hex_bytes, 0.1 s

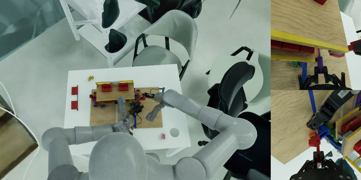R 59 1162 463, -46 81 37, -84 -53 12, 8. L 11 1235 420, 35 59 73, 83 -56 6, 13. Camera 1278, 0 92 40, 100 1 0

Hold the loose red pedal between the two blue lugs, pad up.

7E082A82D7F77D87A8FFF800800800800800800FFF
